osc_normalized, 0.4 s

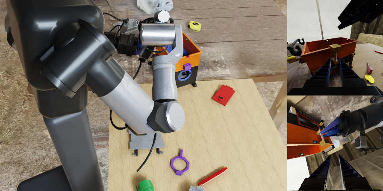R 360 119 264, 28 77 -57, -74 55 39, 29. L 375 132 164, 82 -57 -1, -57 -82 0, 28. Camera -108 -718 895, 32 61 -73, 89 -46 0

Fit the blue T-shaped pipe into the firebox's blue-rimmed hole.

[-0.115, -0.196, -0.117, -0.080, -0.118, 0.417, -0.42, -0.221, 0.148, 0.010, 0.000, 0.000, 0.000, 0.46]
